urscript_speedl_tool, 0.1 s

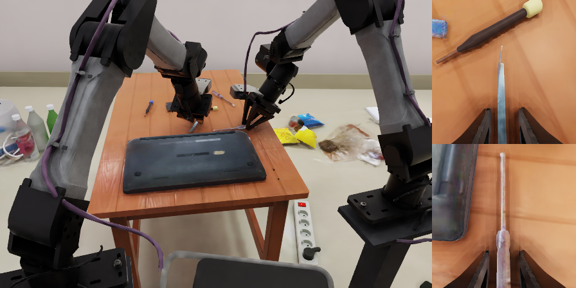R 95 451 818, -52 84 -15, -27 1 96, 25. L -49 451 839, 14 85 50, 96 0 -27, 23. Camera 465, 1 54 84, 100 -1 0

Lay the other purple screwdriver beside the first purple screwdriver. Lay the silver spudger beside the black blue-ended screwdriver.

speedl(in_tool([0.000, 0.000, 0.000, 0.00, 0.00, 0.00]), a=5) # right
rq_move(255) # right
speedl(in_tool([0.004, 0.001, -0.004, 0.00, 0.00, 0.00]), a=5) # left
rq_move(255) # left
